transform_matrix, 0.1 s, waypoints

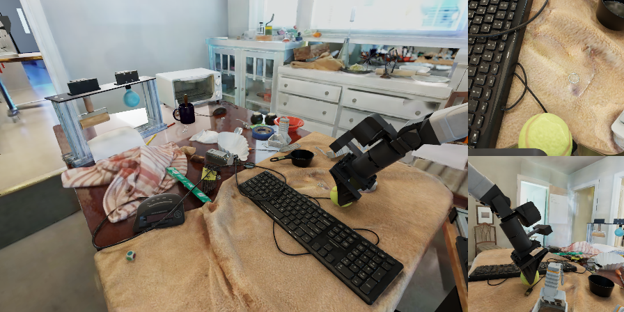R 294 -75 48, 52 -12 -84, -23 -97 0, 74. Camera 303 536 489, 45 -74 -50, -86 -52 -1
matrix: 0.823 -0.227 0.521 0.294 -0.192 -0.974 -0.122 -0.075 0.535 0.000 -0.845 0.048; gripper: 0.074

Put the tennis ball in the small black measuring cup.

matrix: 0.802 -0.188 0.567 0.305 -0.156 -0.982 -0.106 -0.075 0.577 -0.003 -0.817 0.045
